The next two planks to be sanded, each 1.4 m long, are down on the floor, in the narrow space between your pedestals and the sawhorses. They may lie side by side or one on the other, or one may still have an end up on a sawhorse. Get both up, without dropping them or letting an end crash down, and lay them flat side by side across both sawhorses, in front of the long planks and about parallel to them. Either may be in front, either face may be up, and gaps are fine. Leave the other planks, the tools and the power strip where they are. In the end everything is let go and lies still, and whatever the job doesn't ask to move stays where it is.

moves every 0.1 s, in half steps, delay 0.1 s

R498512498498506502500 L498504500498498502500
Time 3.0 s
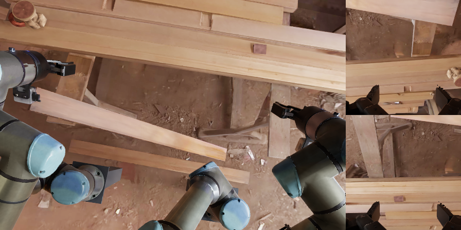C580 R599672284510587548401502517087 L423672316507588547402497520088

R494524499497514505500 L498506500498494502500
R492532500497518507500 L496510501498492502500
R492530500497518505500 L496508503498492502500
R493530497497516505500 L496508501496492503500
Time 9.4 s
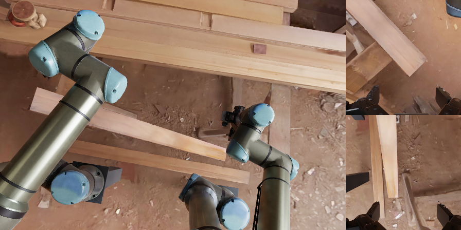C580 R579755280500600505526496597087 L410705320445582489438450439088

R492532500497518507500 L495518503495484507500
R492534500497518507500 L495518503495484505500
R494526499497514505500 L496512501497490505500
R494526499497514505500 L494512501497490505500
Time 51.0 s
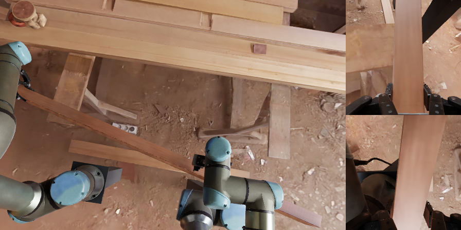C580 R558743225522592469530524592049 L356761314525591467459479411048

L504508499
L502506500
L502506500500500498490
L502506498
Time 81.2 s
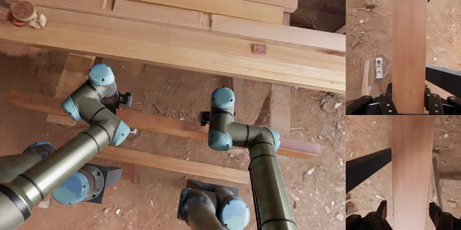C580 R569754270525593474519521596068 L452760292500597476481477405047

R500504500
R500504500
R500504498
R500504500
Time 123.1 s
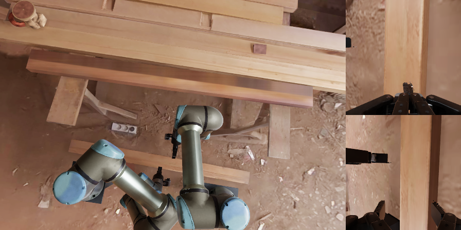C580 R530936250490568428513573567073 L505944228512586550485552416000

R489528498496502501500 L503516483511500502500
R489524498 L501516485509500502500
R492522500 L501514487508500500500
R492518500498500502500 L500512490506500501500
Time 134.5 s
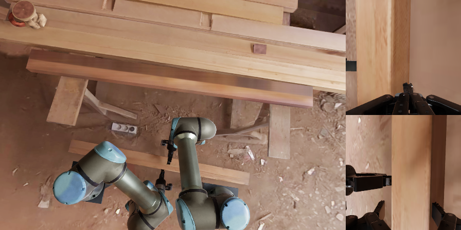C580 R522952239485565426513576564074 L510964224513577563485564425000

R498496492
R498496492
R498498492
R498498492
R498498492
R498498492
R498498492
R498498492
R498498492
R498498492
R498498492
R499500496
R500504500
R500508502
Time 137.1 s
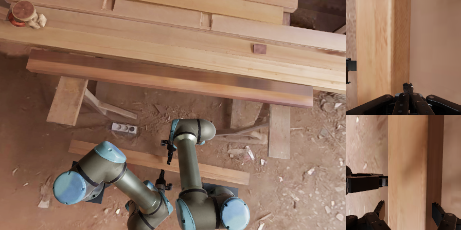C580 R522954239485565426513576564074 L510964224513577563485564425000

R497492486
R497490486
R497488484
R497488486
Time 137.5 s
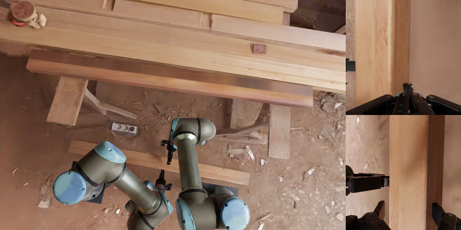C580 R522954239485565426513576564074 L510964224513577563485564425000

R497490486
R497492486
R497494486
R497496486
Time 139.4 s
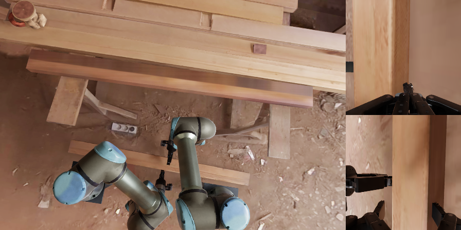C580 R521952239485566426513576564074 L510964224513577563485564425000

R497492486
R497492486
R497492486
R499492484
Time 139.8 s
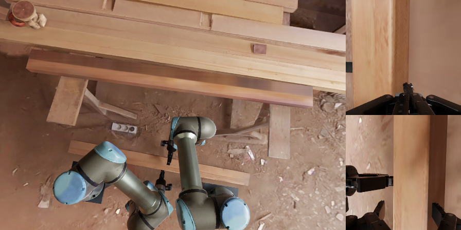C580 R521951238485565426513576564074 L510964224513577563485564425000

R499492484
R499492484
R497492484 L498500500
R497492484
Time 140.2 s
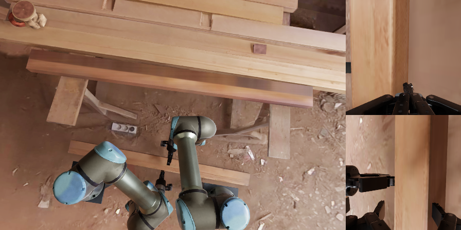C580 R521950238485566426513575564074 L510964224513577563485564425000

R497492484
R497492484
R499494486
R499494486
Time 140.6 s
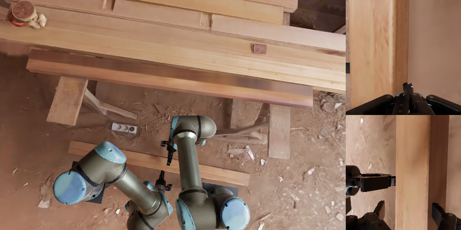C580 R521949238485566426513576564074 L510964223513577563485564425000

R499496486
R499496486
R497496486
R497496486
R497496486
R499498488
R499498488
R499498488
R497496486
R497496486
R499496486
R499496486
R499492484
R498490482 L498500502
R496490482
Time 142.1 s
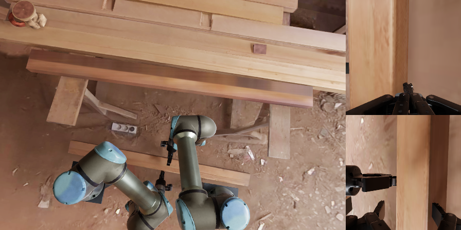C580 R521948237485566426513575564074 L510964223513577563485564425000

R497494484 L498500502
R496494482
R496492482 L498498502
R496492480
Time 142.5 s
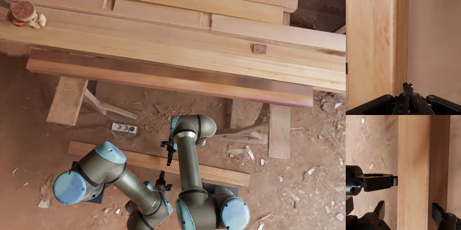C580 R521948237485566426513575564074 L510964223513577563485564425000

R496492482
R498492482 L498500502
R498492482
R498492482
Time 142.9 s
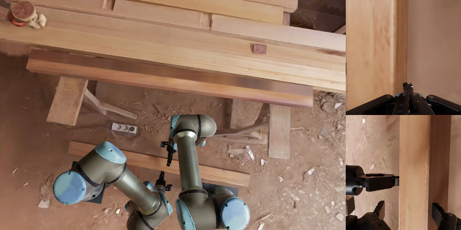C580 R521947236485566426513575564074 L510964223513577563485564425000

R498494482
R498492482 L498500502
R498492482
R498492480 L498498502
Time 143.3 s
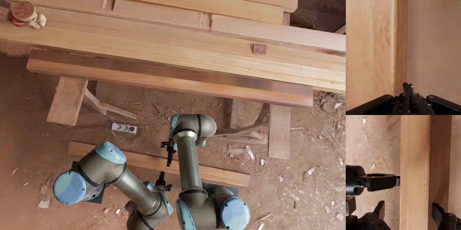C580 R521946236485566426513575564074 L510964223513577563485564425000

R498494482
R498496482
R497496484
R497496484 L499500504
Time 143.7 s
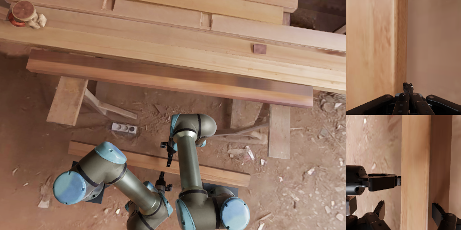C580 R521946235485566426513575564074 L510964222513577563485564425000

R499496484 L499500504
R499496484 L499500504
R499496484 L499500504
R497496484 L499498504
R497496484 L499498504
R499496484 L499500504
R499496484 L499500504
R499496484 L499500504
R499496484 L499498504
R499496484 L499498504
R498494482
R498492480 L499498504
R498490480 L498498502
R497490478
R498492480
R498492480 L499500504
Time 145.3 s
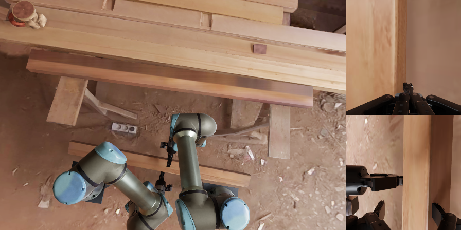C580 R521945235485566426513575565074 L510964222513577562485564424000

R496492480 L499500504
R496492480 L499498504
R496492480 L499498504
R498492480 L499498504
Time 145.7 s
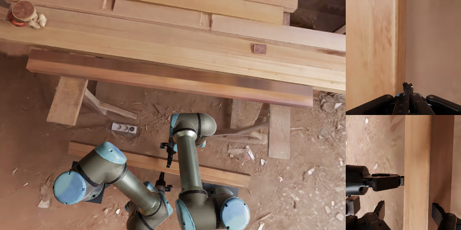C580 R520944234485566426513575564074 L510965222513577563485564424000

R498492480 L499498504
R498494482 L499498504
R498494480 L499498504
R498494480 L499498504
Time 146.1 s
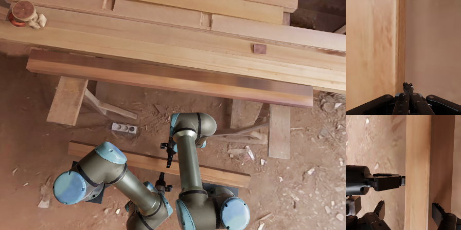C580 R520943234485566426513575564074 L509965222513577562485564424000

R498492480 L499498504
R498494480 L499498506
R498492480 L499498506
R498494480 L499498506
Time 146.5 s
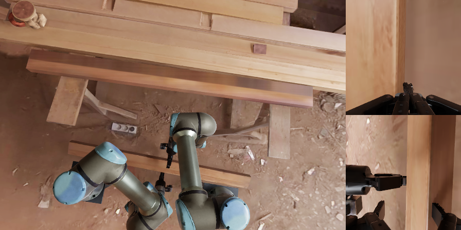C580 R520943233485566426513575565074 L509965221513577562485564424000

R498492480 L501498506
R496494480 L499498506
R496494482 L499498506
R496496482 L499498506
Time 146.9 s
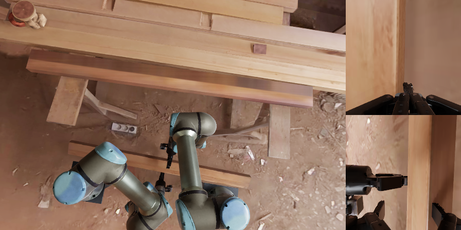C580 R520942233485566426513575564074 L509965221513577562485564424000

R496496482 L499498506
R496496482 L499498506
R497496484 L499498506
R499496484 L499498506
R499496484 L499498506
R499496484 L501498506
R497496484 L499498506
R497496484 L499498506
R499496484 L499498506
R499496484 L501498506
R499496484 L501498506
R497496484 L499498506
R497496484 L499498504
R497498484 L500498502
R499498484 L500498500
R499498486 L500498498
R499496486 L499498496
R499496486 L499498494
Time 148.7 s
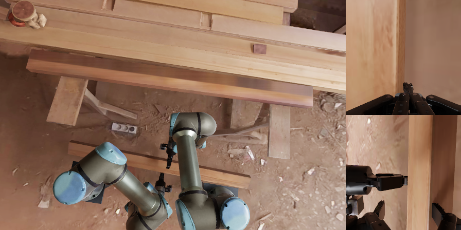C580 R520942232485566426513576564074 L509965221513577563485564425000

R499496486 L498498492
R499498486 L499496488
R499498486 L501494484
R499498486 L497488478
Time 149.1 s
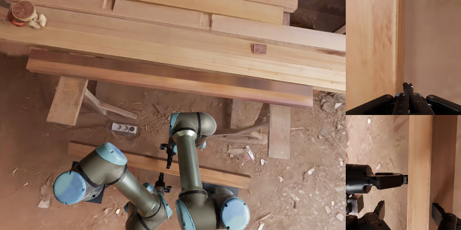C580 R520942232485566426513576564074 L508964220513576563485565425000

R499498486 L495484475
R499498486 L493478475
R499498486 L493476477
R499498486 L494480481
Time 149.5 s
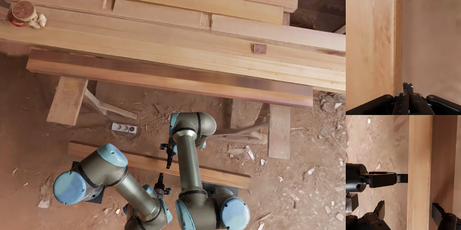C580 R520942232485566426513576564074 L507961217512576563485565425000

R499498486 L494480483
R499498486 L492476483
R499498486 L495482487
R499498486 L500492490
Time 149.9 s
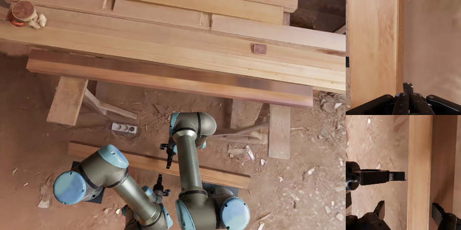C580 R520942232485565426513576564074 L505957215513576563485565425000

R499498486 L503500493
R499498486
R499498486
R499498486
R499498486
R499498486
R499498486
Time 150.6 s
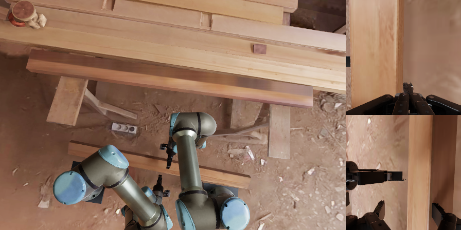C580 R520942232485565426513576564074 L505957214513576563485564425000

R499498486
R499498486
R499498486
R499498486
R499498486 L491492504500498502540
R499498486 L481486508499498506540
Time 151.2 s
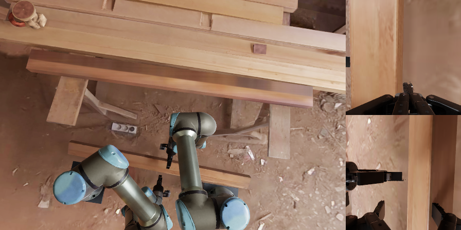C580 R520942232485565426513576564074 L505957214512577563485564425002

R499498486 L476480511499496506540
R499498486 L478480511499496506540
R499498486 L478480511499494506534
R499498486 L483486508499496506520
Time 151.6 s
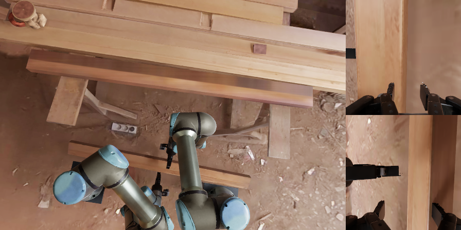C580 R520942232485565426513576564074 L500953216507577563484563424057

R499498486 L483486508499498504507
R499498486 L481484508499498504500
R499498486 L476478511499496506500
R499498486 L476480511499494506500
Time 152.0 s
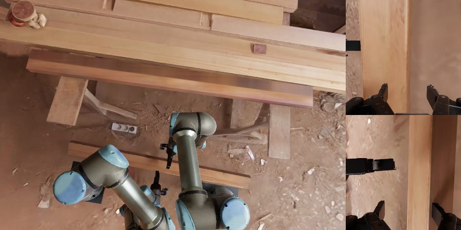C580 R520942232485565426513576564074 L497950217504578563484562424064

R499498486 L476480511499496506500
R499498486 L478480511499496506500
R499498486 L478480511499496506500
R499498486 L483484508499496506500
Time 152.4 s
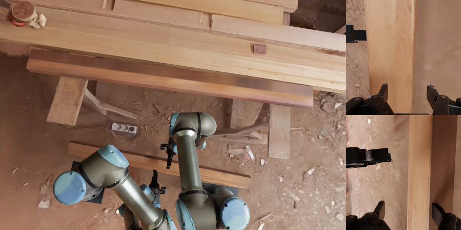C580 R520942232485565426513576564074 L493946219499578562483562423064

R499498486 L481484508499496506500
R499498486 L479482508499496506500
R499498486 L476480511501496506500
R499498486 L476480511499496506500
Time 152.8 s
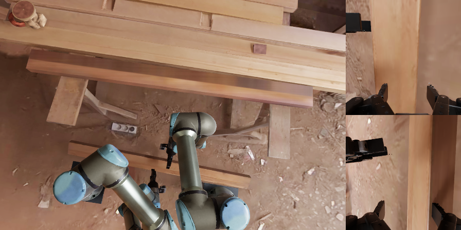C580 R520942232485565426513576564074 L489943221494578562483561422064

R499498486 L476480511499496506500
R499498486 L476480511499496506500
R499498486 L478480511499496506500
R499498486 L478480511499496506500
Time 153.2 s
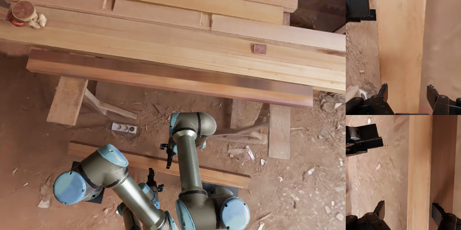C580 R520942232485565426513576564074 L485940223490578562483560422064

R499498486 L478480511499496506500
R499498486 L477480509499496506500
R499498486 L476480511499496506500
R499498486 L476480511499496506500
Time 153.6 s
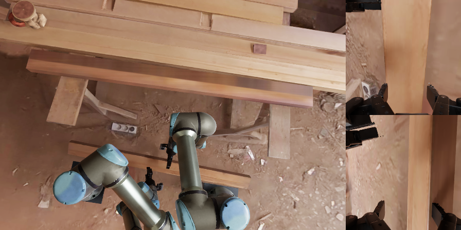C580 R520942232485565426513576564074 L481936225485578561482559421064

R499498486 L476480511499496506500
R499498486 L478480511499494506500
R499498486 L476480511499494506500
R499498486 L478480511499496506500
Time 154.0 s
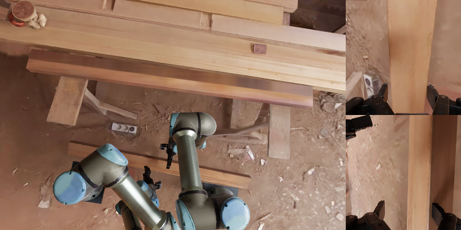C580 R520942232485565426513576564074 L476932227480577560483558420064

R499498486 L477480509499496506500
R499498486 L478480511499496506500
R499498486 L476480511499496506500
R499498486 L476480511499496506500
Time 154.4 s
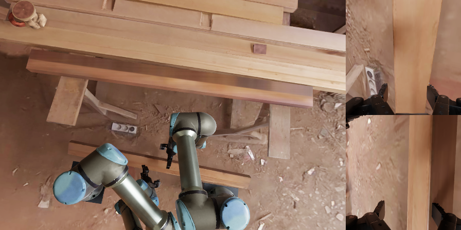C580 R520942232485565426513576564074 L472928229475577559482556419064

R499498486 L476480511499496506500
R499498486 L476480511499496506500
R499498486 L476480511499496506500
R499498486 L478482511499496506500
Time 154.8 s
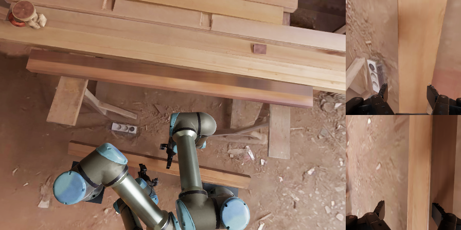C580 R520942232485565426513576564074 L467924231471576558482555419064

R499498486 L477484515500494508500
R499498486 L477488517500494508500
R499498486 L475490519500494508500
R499498486 L475490519500496508500
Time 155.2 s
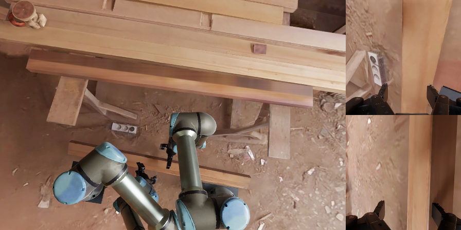C580 R520942232485565426513576564074 L463922233465575557483554418064

R499498486 L474488522500496508500
R499498486 L474488522500496508500
R499498486 L474488522500494508500
R499498486 L477492519499494506500
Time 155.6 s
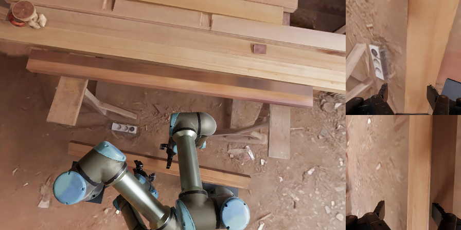C580 R520942232485565426513576564074 L459920237460573555482553417064

R499498486 L480498523
R499498486 L483506526
R499498486 L482510532498500502500
R499498488 L482512532
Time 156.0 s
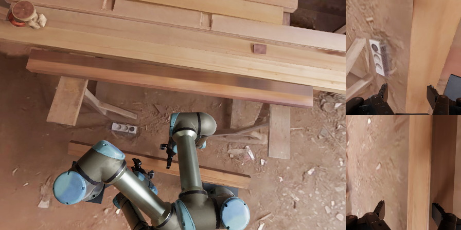C580 R520942232485565426513576564074 L455920241458573554483552417064

R499498486 L484512530
R499498486 L484512530
R499498488 L484510530
R499498488 L485510528500500502500
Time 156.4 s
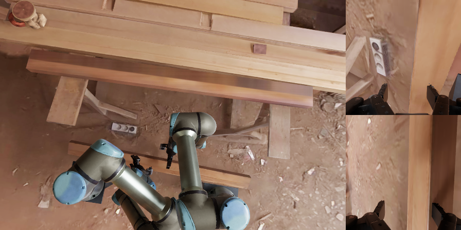C580 R520942232485565426513576564074 L453922246457573554483552416064

R499498486 L487514527
R499498486 L489518527
R499498488 L488520529498500502500
R499498488 L490518529
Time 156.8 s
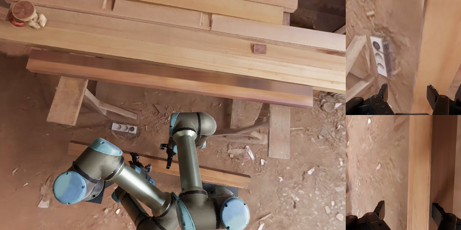C580 R520942232485565426513576564074 L451925250457572554482551416064

R499498488 L490518529
R499498486 L490518529
R499498486 L490520529
R499498488 L490518529500498502500
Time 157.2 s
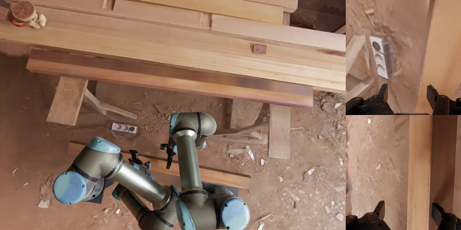C580 R520942232485565426513576564074 L450928255456573553482551416064

R499498488 L490518529
R499498488 L490518529
R499498488 L490520529
R499498488 L490520529
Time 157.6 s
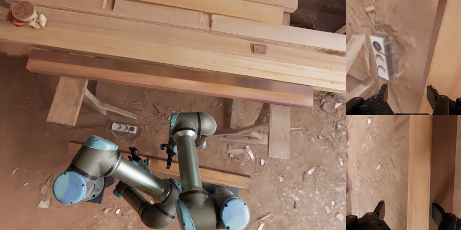C580 R520942232485565426513576564074 L449931259455572553483551416064

R499498488 L490520529498500502500
R499498488 L490520529
R499498488 L489520527
R499498488 L487518527
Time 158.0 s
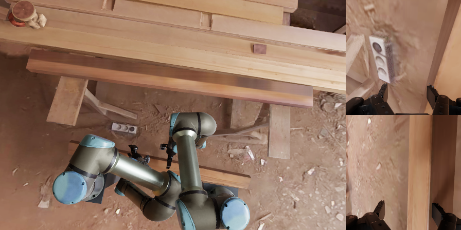C580 R520942232485565426513576564074 L447934264455572552482550415064

R499498488 L489518527
R499498488 L490518529
R499498488 L490518529498500502500
R499498488 L489518527
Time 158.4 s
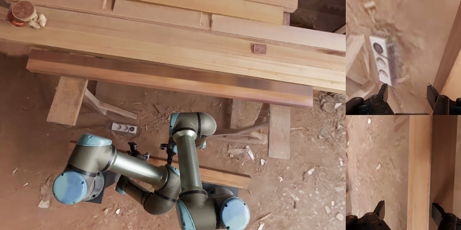C580 R520942232485565426513576564074 L446938269455572552482550415064

R499498488 L489520527
R499498488 L487520527
R499498488 L488520529
R499498488 L487518527500498502500
